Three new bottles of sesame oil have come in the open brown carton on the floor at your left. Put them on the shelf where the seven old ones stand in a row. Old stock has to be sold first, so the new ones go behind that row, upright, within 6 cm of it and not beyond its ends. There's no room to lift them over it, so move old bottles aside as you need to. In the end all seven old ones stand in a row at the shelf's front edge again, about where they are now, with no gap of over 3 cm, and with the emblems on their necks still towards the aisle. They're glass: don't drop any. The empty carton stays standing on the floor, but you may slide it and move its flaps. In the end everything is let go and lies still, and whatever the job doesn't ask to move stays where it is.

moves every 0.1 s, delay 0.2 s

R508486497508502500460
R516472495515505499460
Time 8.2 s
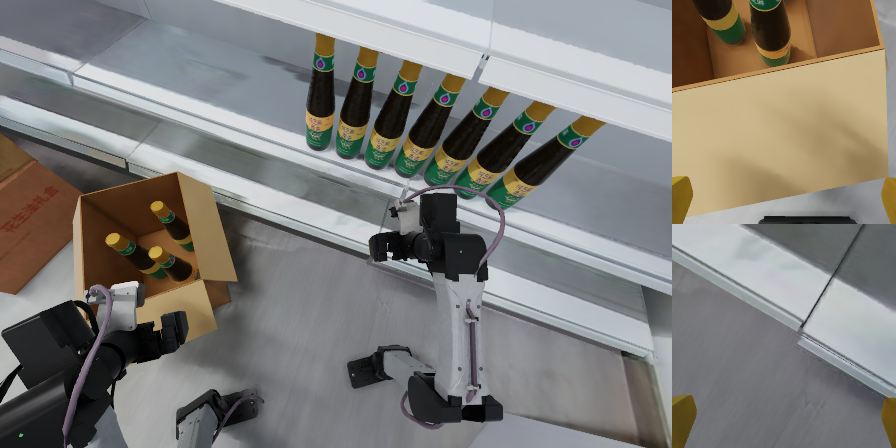C563 R553651317488589544597503522094 L426650265490587547597499522094

R522458492522506499481
R523452489525506498500
R522451490525506498500
R521452491524505498500
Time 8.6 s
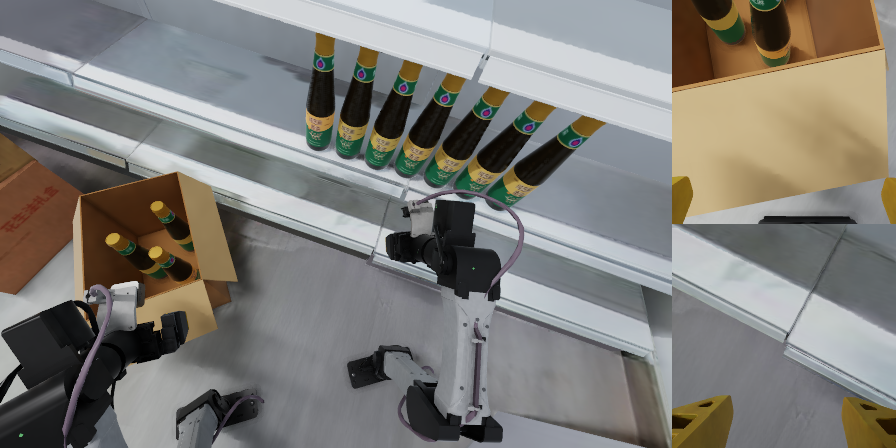C563 R560642316493580560599498514054 L426650265490587547597499522094

R521453493524504498500
R521451493525504498500
R520450493525503498500
R518451494525503498500
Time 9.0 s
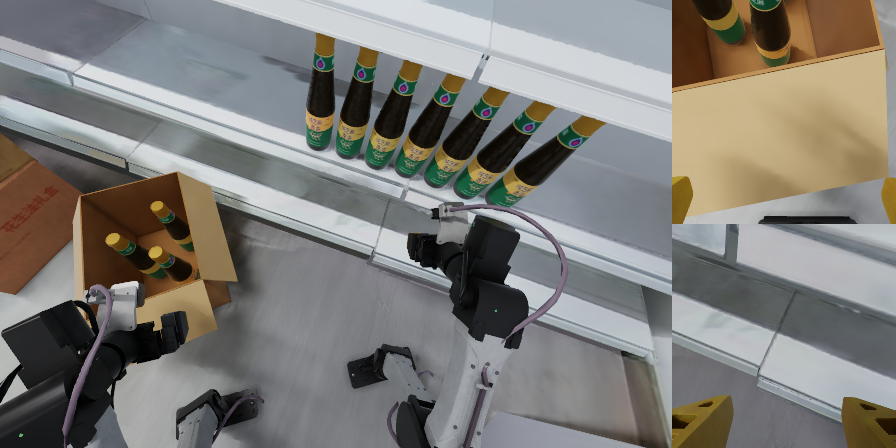C563 R570628314502562578600493503054 L426650265490587547597499522094

R518453496525502498500
R517455497524502498500
R518461498522501499500
R518463501522501500500
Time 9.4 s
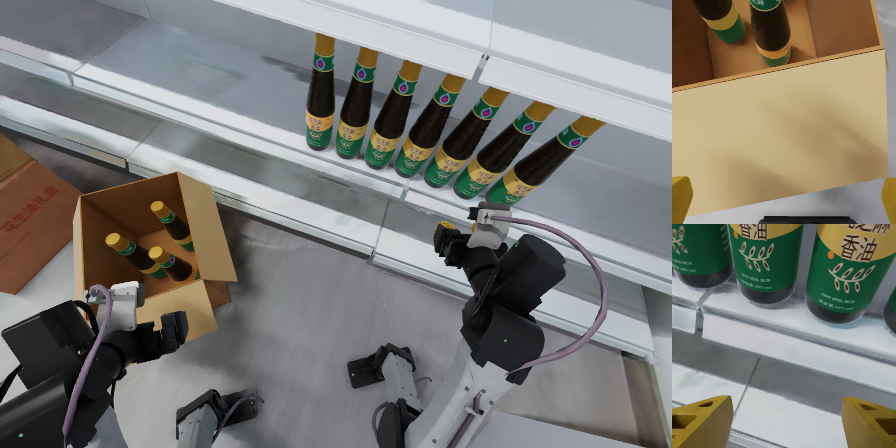C563 R580612313512537592599490491054 L426650265490587547597499522094

R519464502522502501500
R518465502521502503500
R520465500521503503500
R521465501521503504500
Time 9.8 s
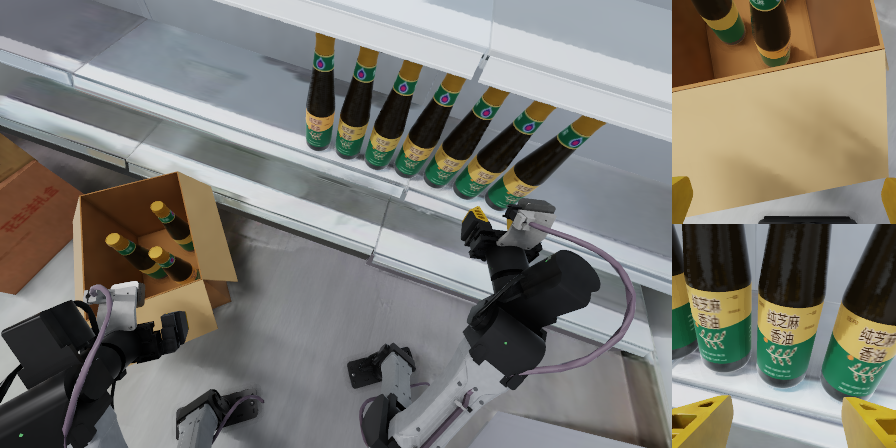C563 R589599315519510598598488483054 L426650265490587547597499522094

R523467501521503504500
R526468503521504505500
R528470503520505506500
R531471504520505507500
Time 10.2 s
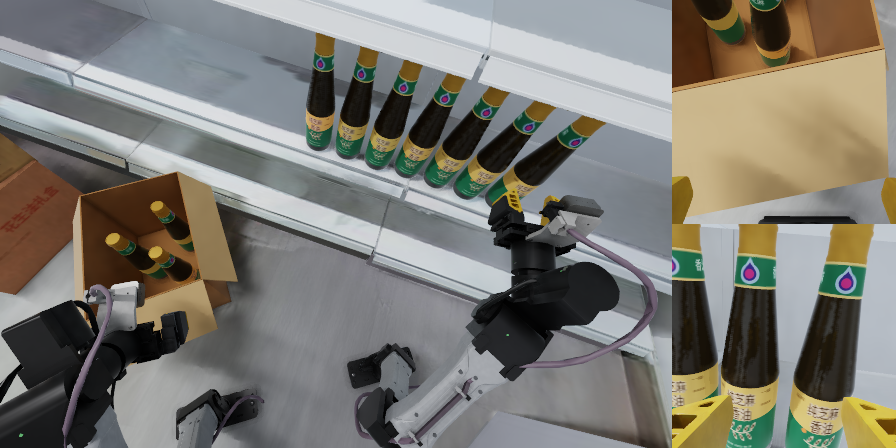C563 R596584314522481596596489475054 L426650265490587547597499522094

R526483502513505507500
R518495500506504508500
R508498496503503505500
R503495494503503502500
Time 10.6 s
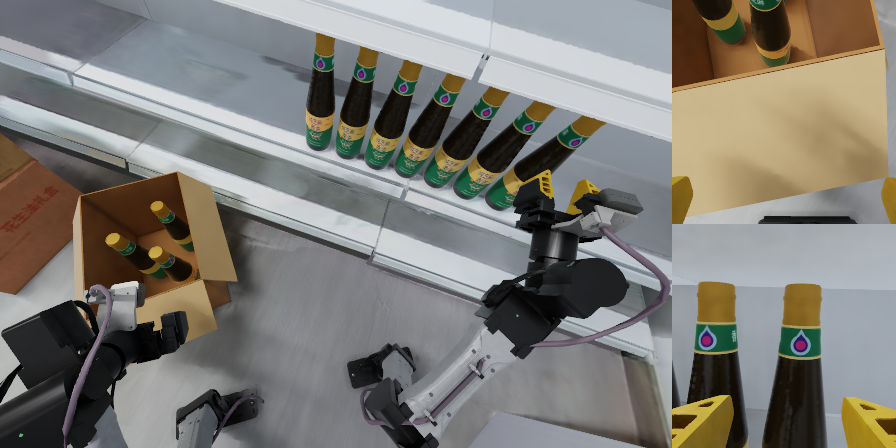C563 R604579318526469592596498472054 L426650265490587547597499522094

R502495494503503501500
R502495494503502500500
R501495494503502500500
R501495494
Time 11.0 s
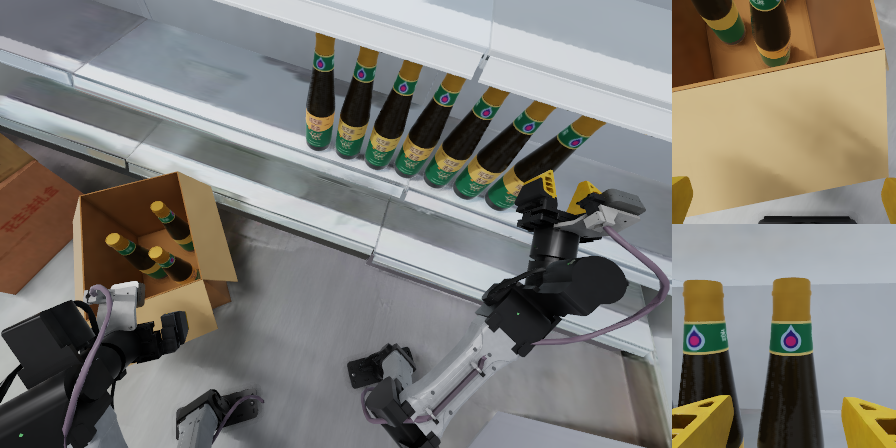C563 R605578317527469591596500471054 L426650265490587547597499522094

R500495495
R500495494
R500495494
R500495494
R500494494
R500494494
R500495495
R500495495
R500495495
R500495495
R500495495
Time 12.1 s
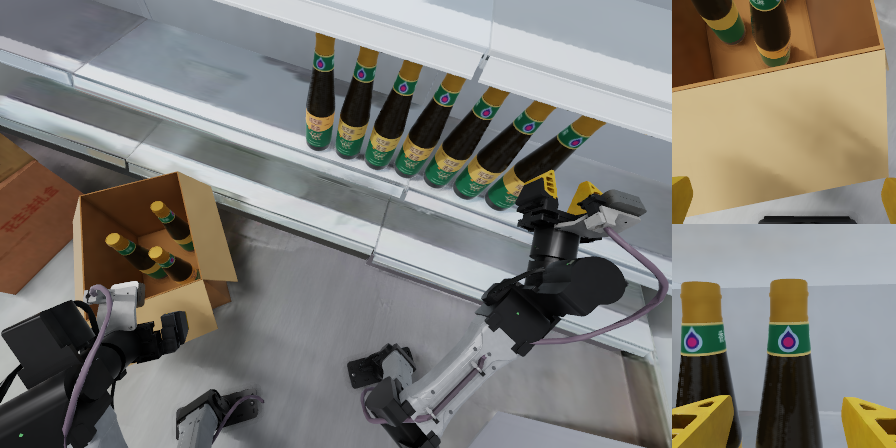C563 R605578317528468591596500471054 L426650265490587547597499522094

R500495495
R499495495
R499496496
R499497497
R500498498
R500499499
hold
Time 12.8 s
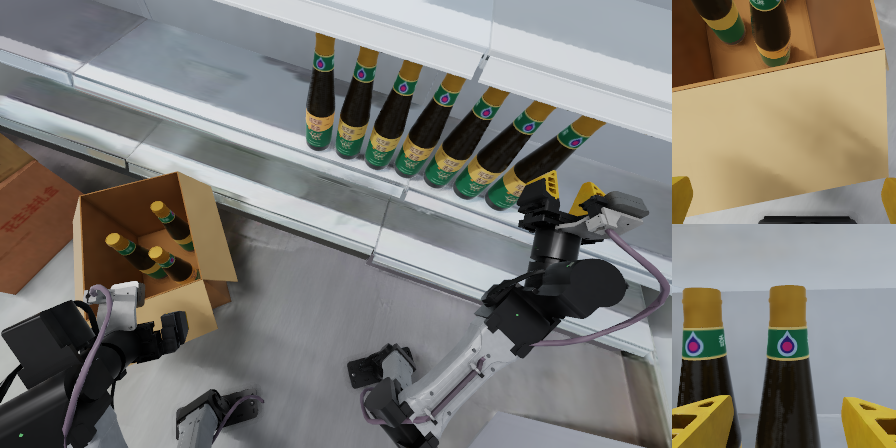C563 R605578316528467590595500470054 L426650265490587547597499522094

R504499513
R508499526
R511499535
R509496530
R507493524
R502486516502501496500
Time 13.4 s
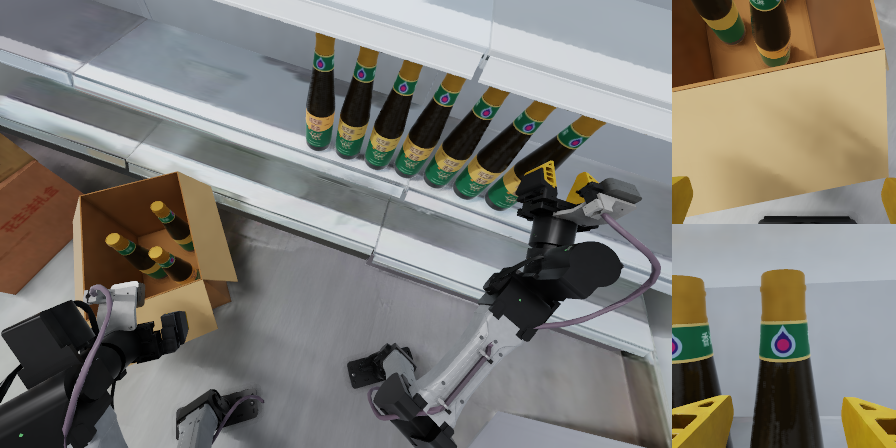C563 R609581326529470591596503471054 L426650265490587547597499522094

R500486514502501496500
R500489514501501497500
R500491513501500497500
R500491511501500497500
